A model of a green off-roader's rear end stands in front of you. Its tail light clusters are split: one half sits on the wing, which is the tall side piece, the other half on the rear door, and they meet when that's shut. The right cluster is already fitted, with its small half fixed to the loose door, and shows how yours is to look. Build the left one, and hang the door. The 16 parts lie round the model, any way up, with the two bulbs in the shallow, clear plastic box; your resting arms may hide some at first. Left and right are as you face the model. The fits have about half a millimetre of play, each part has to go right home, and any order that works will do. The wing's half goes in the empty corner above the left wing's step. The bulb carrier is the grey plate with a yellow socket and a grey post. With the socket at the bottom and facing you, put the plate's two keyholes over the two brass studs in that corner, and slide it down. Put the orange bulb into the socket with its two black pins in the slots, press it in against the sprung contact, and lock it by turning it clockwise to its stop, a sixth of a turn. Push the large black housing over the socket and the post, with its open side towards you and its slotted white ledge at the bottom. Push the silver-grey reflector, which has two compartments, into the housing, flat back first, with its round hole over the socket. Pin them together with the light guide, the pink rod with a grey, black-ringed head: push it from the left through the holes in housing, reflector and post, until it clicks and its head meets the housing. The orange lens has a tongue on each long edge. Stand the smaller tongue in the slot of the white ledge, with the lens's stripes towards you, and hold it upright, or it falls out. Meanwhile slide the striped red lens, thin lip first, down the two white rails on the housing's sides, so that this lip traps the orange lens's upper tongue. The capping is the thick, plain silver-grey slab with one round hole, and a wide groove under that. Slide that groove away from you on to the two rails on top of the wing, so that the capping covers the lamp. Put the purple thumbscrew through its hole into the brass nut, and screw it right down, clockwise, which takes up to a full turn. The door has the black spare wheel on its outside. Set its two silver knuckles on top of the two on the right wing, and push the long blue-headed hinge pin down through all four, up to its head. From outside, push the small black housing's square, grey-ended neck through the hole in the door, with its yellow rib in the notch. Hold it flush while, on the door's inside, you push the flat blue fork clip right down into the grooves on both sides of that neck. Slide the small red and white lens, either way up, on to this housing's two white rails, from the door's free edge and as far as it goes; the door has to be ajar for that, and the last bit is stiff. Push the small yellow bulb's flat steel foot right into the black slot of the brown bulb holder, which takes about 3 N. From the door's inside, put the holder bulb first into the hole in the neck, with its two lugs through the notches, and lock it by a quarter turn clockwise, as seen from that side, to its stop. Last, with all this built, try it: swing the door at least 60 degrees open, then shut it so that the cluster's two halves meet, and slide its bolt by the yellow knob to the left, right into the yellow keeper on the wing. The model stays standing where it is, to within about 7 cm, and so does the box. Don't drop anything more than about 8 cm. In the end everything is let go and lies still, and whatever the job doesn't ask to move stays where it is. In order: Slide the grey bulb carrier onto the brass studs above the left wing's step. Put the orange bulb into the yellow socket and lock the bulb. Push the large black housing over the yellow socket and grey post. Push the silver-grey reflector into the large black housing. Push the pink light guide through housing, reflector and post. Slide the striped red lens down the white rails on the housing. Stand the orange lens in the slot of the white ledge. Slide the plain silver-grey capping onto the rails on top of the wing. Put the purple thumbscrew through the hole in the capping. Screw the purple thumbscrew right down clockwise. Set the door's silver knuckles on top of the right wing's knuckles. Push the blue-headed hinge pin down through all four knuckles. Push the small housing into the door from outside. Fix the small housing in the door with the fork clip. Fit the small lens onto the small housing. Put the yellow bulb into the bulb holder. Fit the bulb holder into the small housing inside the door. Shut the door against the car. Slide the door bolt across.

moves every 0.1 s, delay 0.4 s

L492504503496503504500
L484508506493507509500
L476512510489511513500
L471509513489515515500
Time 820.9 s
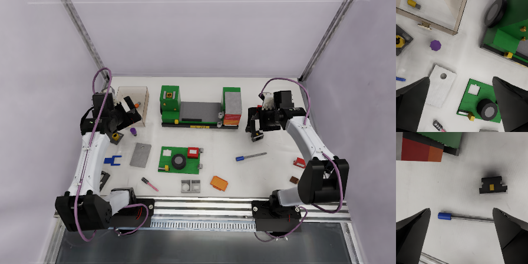C560 R564709374468581550594519530089 L436690371504568573591467526090

L469506513489519515500
L469507512488521515500
L468510510487523513460
L468513509487524512460
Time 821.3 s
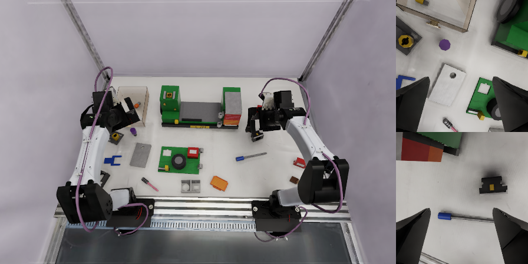C560 R564709374468581550594519530089 L431694372502575566594475525090

L467515507487526510463
L466517507487527509490
L466518507487528507494
L466520507487528506500
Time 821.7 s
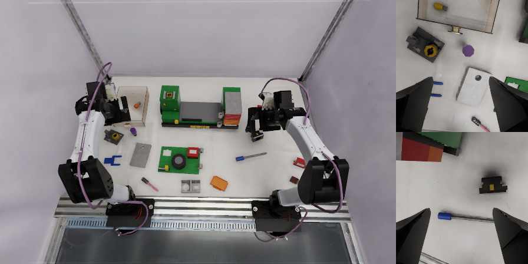C560 R564709374468581550594519530089 L419700376501585553599492510051

L478512504491522503500
L478514502492522502500
L479514501493522500500
L481511503495519499500
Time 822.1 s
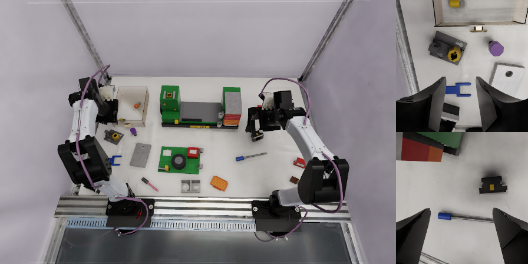C560 R564709374468581550594519530089 L406707378504592539599500489043

L482516503495517498500
L488515501495515498500
L490513503497514497500
L491512503497512497500
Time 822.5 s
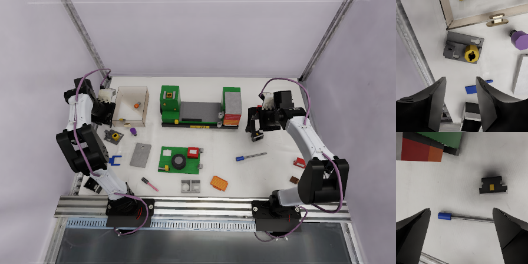C560 R564709374468581550594519530089 L397712378507595529596501472043

L495507503499509497500
L499505503500506497500
L503504504501504497500
L504505504501503497500
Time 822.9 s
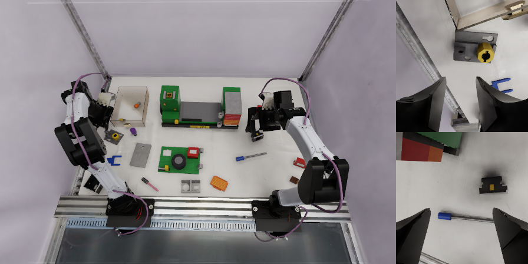C560 R564709374468581550594519530089 L392717378510597523593499462043

L505508505501503497500
L505510505501502497500
L506512504501502497500
L506512502500502497500
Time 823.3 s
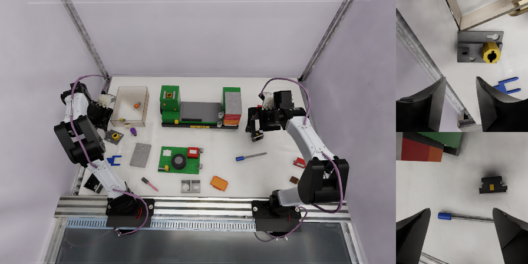C560 R564709374468581550594519530089 L390719378511597521591498458043

L506509502500502496500
L505506502500502497500
L505505502500501497500
L506504502501501497500
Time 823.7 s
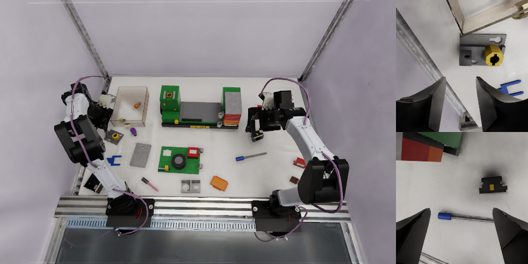C560 R564709374468581550594519530089 L390721379511597522591499458043

L505504501500501497500
L505504500500501497500
L504502500500501497500
L503501500
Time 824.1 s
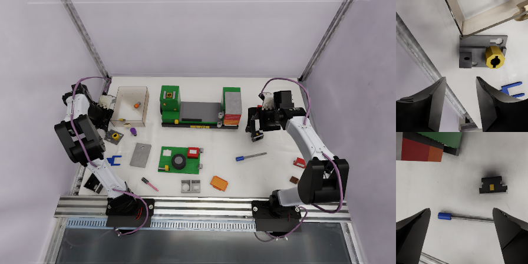C560 R564709374468581550594519530089 L390722379511597522591499458043

L502500499
hold
hold
hold
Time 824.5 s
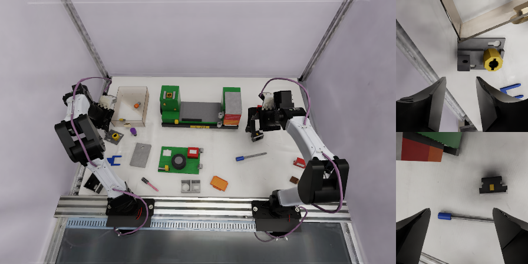C560 R564709374468581550594519530089 L391723379514597522590497457043

L501509499
L501517499
L501522500
L499520503
L498515506
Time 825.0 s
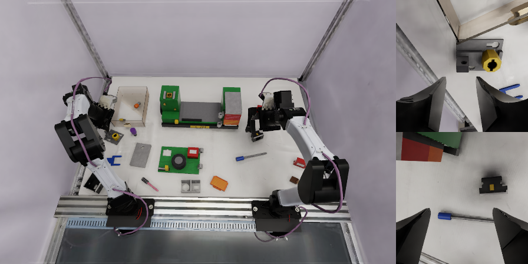C560 R564709374468581550594519530089 L391723379515596522590496457043

L497510508502500502500
L498509508
L498509507
L499509506
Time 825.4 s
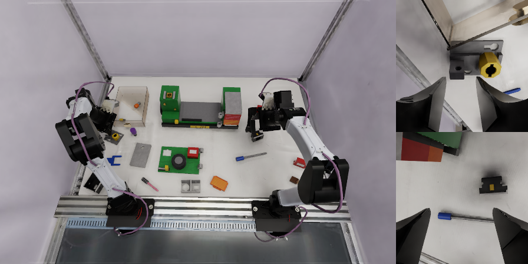C560 R564709374468581550594519530089 L392729378516597520590494457043

L500509506
L500506506
L500504505
L499502504
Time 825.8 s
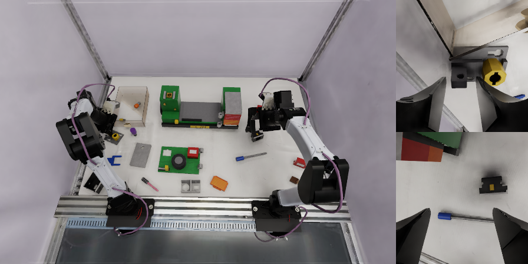C560 R564709374468581550594519530089 L392733378516597520590494457043

L499500504
L499500504
L499500503
L499500503
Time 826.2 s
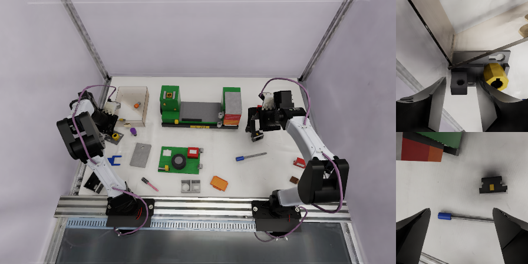C560 R564709374468581550594519530089 L392734379516597520590495456043

L499500502
hold
hold
hold
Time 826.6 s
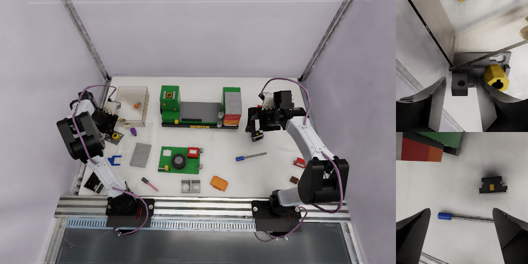C560 R564709374468581550594519530089 L392734380515597521590496456043

L499500499500499501460
L499500499500499501460
L500500499500499500469
L500500499499500500481
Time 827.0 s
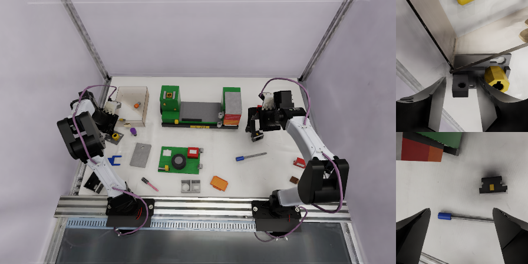C560 R564709374468581550594519530089 L392734380515597522590496456043

L500500499500500500481
L500500499500500500481
hold
hold
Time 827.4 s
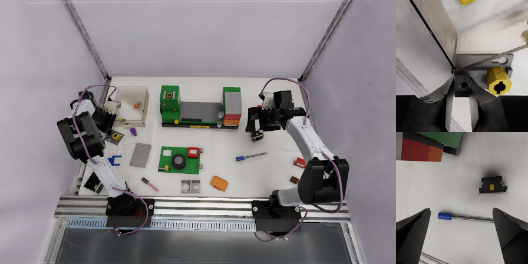C560 R564709374468581550594519530089 L392734380514597522590496456020

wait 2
L500493500
L499486502
L499480503
L498473504
L498462509502501501490
L499454511503502502490
L504446510504504503490
L508439508504506504490
L517430507507510507490
L523420507511514510490
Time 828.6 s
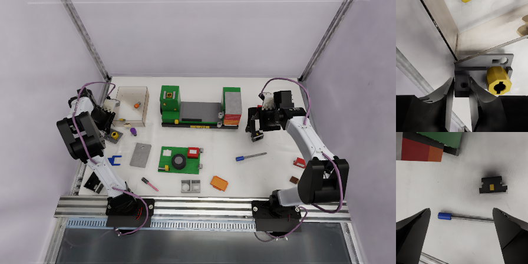C560 R564709374468581550594519530089 L391729381514597521590496456020

L529422507515518513490
L531428508517520515490
L530443508517520516490
L529457507516519516490
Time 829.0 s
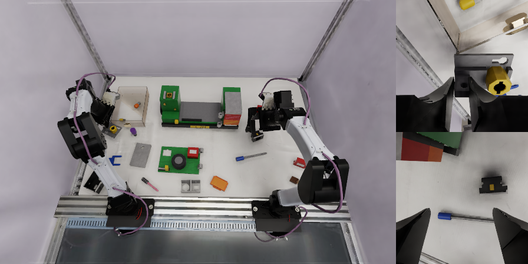C560 R564709374468581550594519530089 L395717384512597522587501451020

L529470508517519516490
L528473512519519516490
L528472514522519516490
L528468518525519516490
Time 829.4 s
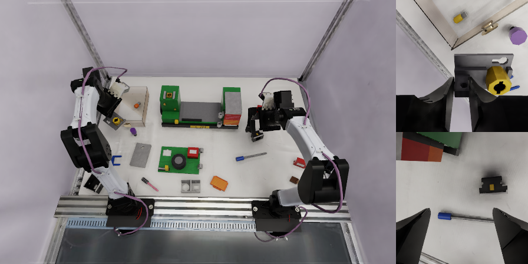C560 R564709374468581550594519530089 L404702385506595532577517438020

L528467519527518515490
L529466520528518515490
L530465520529517514490
L531464520530517514490
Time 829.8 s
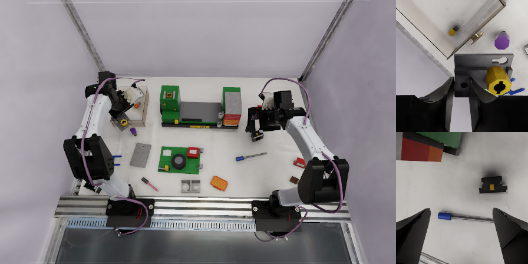C560 R564709374468581550594519530089 L415701384501591542558534426020

L533462520531517513490
L534459519531516512490
L535456518532515511490
L536454517533515509490
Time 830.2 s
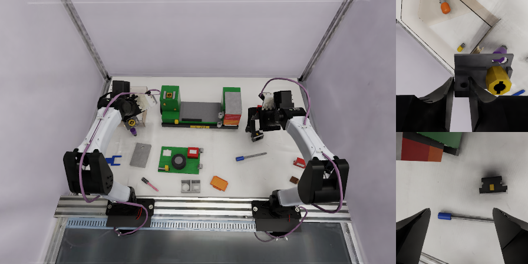C560 R564709374468581550594519530089 L424700386501584555541550424020

L537452514534514508490
L537450512535514507490
L539447509536513506490
L540444507537512505490
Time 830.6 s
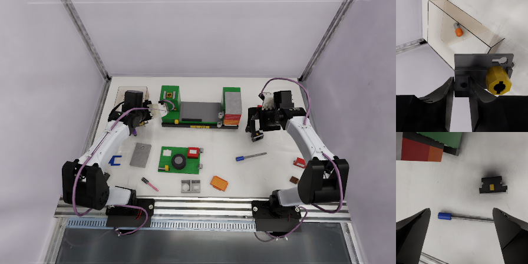C560 R564709374468581550594519530089 L436699387505570571519569430020

L541442503538511503490
L541441499538511501490
L539445494539510498490
L538448490539509496490
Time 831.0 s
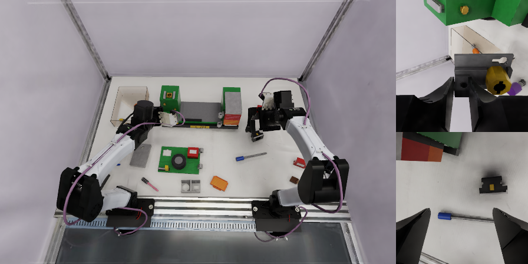C560 R564709374468581550594519530089 L448696387513555583502583445020

L532462489536506494490
L527472489534505493490
L515488495527501492490
L506498499521499492490
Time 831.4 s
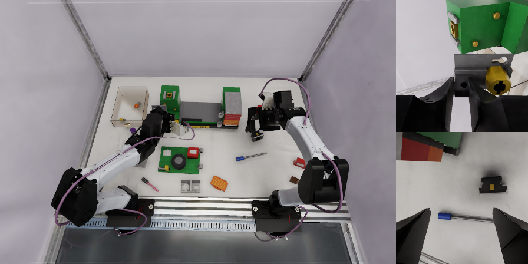C560 R564709374468581550594519530089 L462693385525535590492594466020

L498495504518498491490
L495490506517497490490
L495485511516498490490
L496482515515499491490
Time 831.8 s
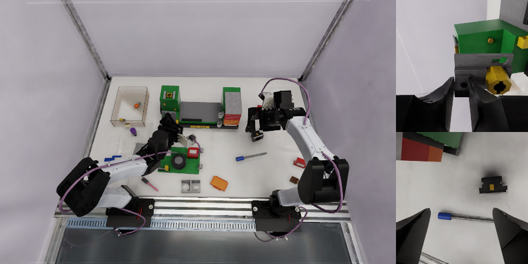C560 R564709374468581550594519530089 L468702381531522593488597481020

L498475521514499491490
L500470523513500492490
L505467523512501493490
L508465521512502493490
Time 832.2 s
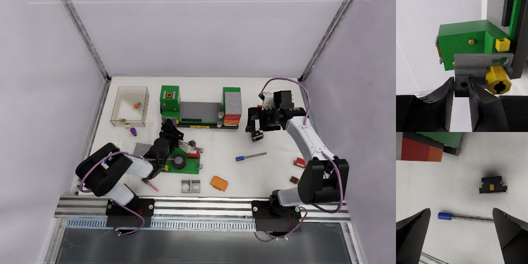C560 R564709374468581550594519530089 L467710382529518594490598484020

L508467520512502494490
L507471518511502495490
L506472518510502496490
L507471519510501495490
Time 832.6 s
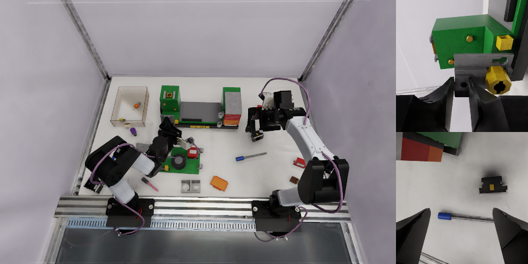C560 R564709374468581550594519530089 L465710387528515595492599487020

L506470521510501495490
L506470523510501495490
L506470522510501495490
L507470520510501495490
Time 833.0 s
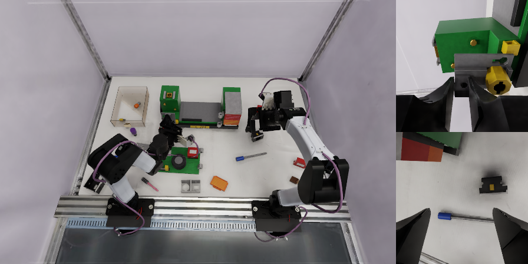C560 R564709374468581550594519530089 L466710388529514595492599487020

L507470518510501495490
L507470518509501495490
L507470517509501495490
L507470517509501495490
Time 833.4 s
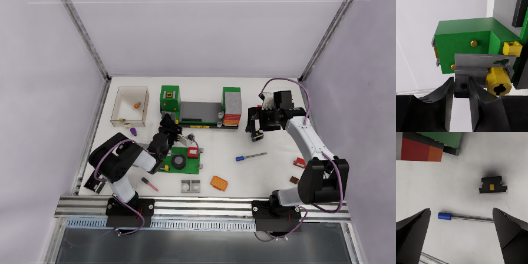C560 R564709374468581550594519530089 L466710389528514595493599487021

L507470517509501495490
L507470517509501495490
L507470517509501495490
L507470517509501495490
L507470517509501495490
L507470517509501495490
L507470517510501495490
L500500500500500500490
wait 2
L500495502
L501490504503500498490
L501491503503500498490
L501497501501500499490
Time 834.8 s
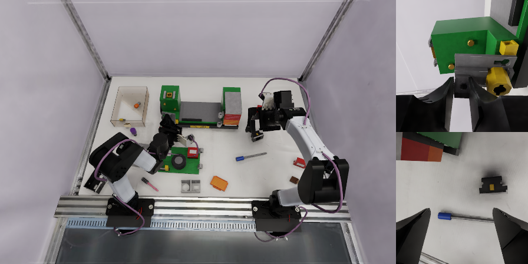C560 R564709374468581550594519530089 L465712389528517595491599485021

L501499500500500500490
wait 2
L500498500
L500497500
L501497500
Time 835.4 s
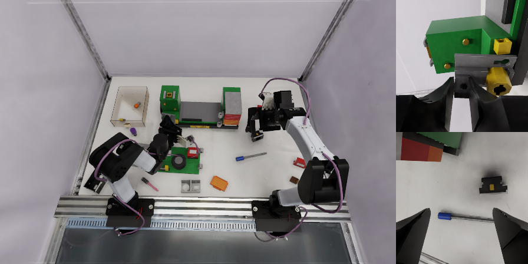C560 R564709374468581550594519530089 L465713389528518594490598484020

L500497500
L500497501
L500497501
L501497500
L501497500
L500498500
L500497501
L500498501
L500498500
L501490500
L501482500
L501475500
L501472501500500500490
L502483502
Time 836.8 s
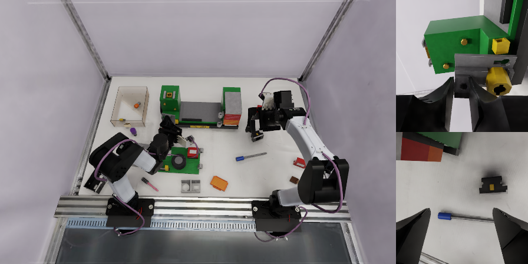C560 R564709374468581550594519530089 L465713389528519594490598484020

L502495501497500502490
L501505501496500503490
L501507501497500503490
L502502501
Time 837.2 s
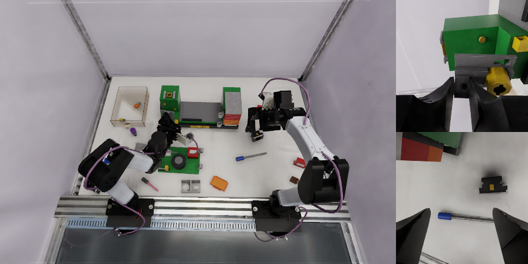C560 R564709374468581550594519530089 L465704388528515595492599487020

L502499502
L502499502
L502499502
L501500501
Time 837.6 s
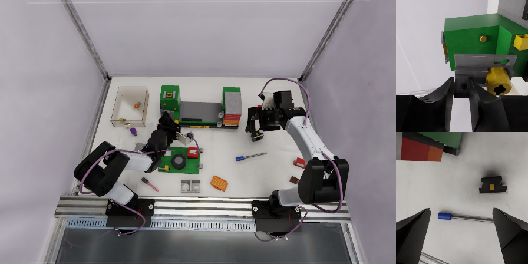C560 R564709374468581550594519530089 L465705388528518594490598484020

hold
hold
hold
hold
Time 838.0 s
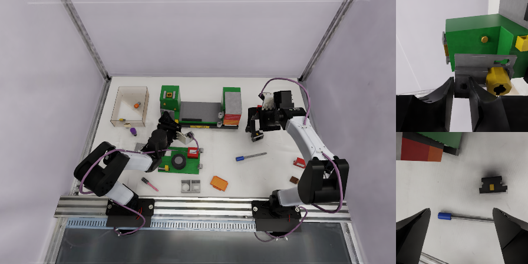C560 R564709374468581550594519530089 L465704389528518594490598484020

L501500498501499500490
L502499496503497499490
L503497493506496498490
L501494491509494496490
L498492490510493495490
L494491488511491494490
L492492491510491494490
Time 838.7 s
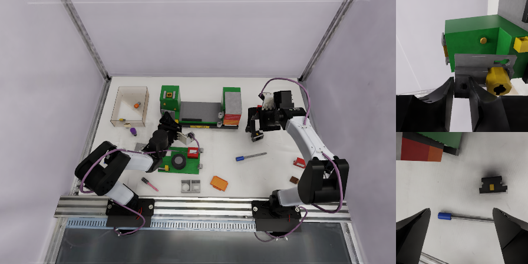C560 R564709374468581550594519530089 L467705388527518595490598485020

L490493496510490493490
L489494505508492495490
L490494512506494496490
L493491515505497497490
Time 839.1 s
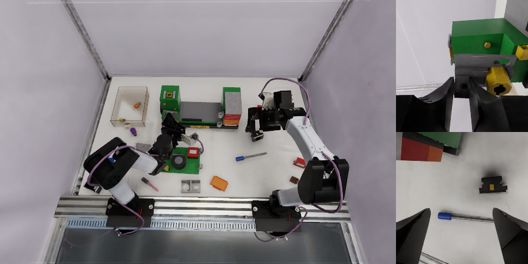C560 R564709374468581550594519530089 L469704386524510597493599492020

L495489513504498497490
L495492511503499498490
L498496510
L499498511
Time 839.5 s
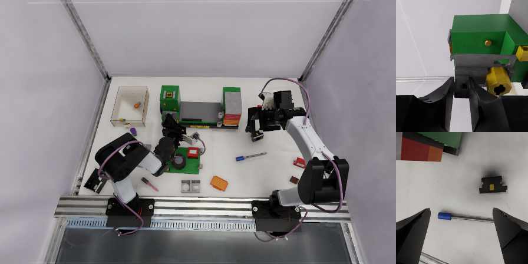C560 R564709374468581550594519530089 L468704388517504598496600497020

L500499512
L500500511
L500500510
L501501507
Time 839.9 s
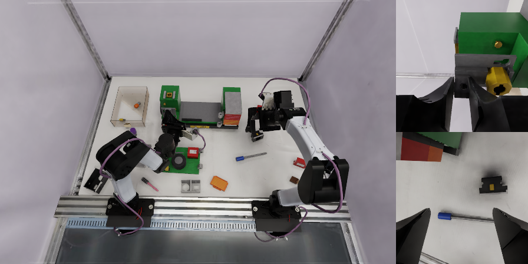C560 R564709374468581550594519530089 L467703391515501599498600499020

L501501505
L501502503
L501502502
L500502502
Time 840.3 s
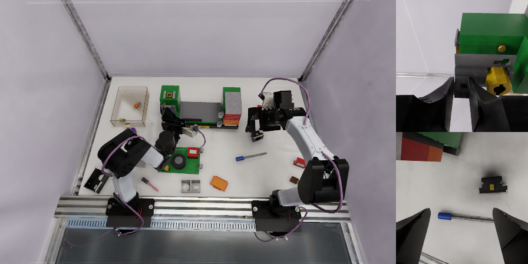C560 R564709374468581550594519530089 L467702393514500599499600500020

L500502502
L500502502
L500502501
L501502501
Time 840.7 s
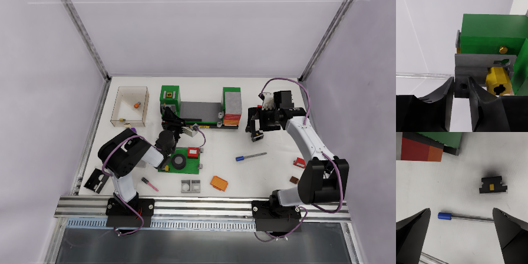C560 R564709374468581550594519530089 L467702393515500599499600500020

hold
hold
hold
hold
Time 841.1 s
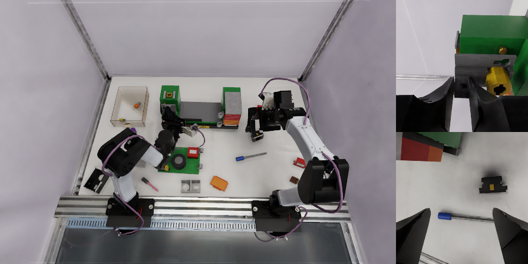C560 R564709374468581550594519530089 L467702394516501599498600500020

hold
L499500503
L499499506
L499499505
L500499506
L501499507
L502500506
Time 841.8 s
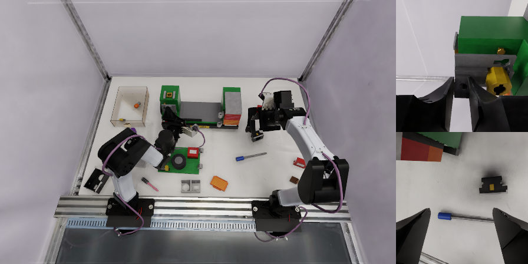C560 R564709374468581550594519530089 L467703395516501599498600499020

L502499504
hold
hold
hold
